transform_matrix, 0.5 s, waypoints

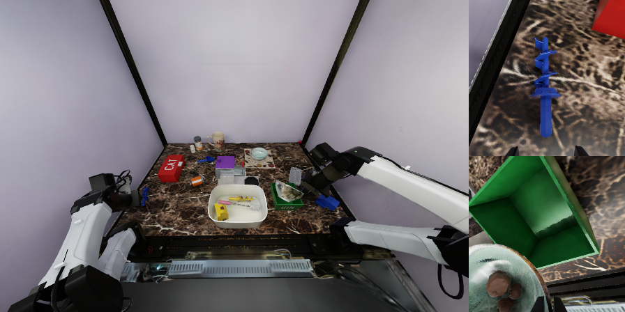R 153 -280 152, 10 33 -94, -55 -77 -33, 8. L 170 474 87, 55 18 -82, 32 -95 1, 42. Camera -170 14 643, 76 -1 -65, -1 -100 0
right matrix: 0.828 -0.552 0.096 0.153 -0.549 -0.766 0.333 -0.280 -0.110 -0.329 -0.938 0.152; gripper: 0.008
left matrix: 0.773 0.319 0.549 0.170 0.266 -0.948 0.177 0.474 0.576 0.009 -0.817 0.087; gripper: 0.042

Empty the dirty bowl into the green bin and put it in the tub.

right matrix: 0.608 -0.793 -0.037 0.142 -0.660 -0.531 0.531 -0.264 -0.441 -0.299 -0.846 0.152; gripper: 0.000
left matrix: 0.762 0.342 0.551 0.172 0.275 -0.940 0.203 0.479 0.587 -0.003 -0.810 0.080
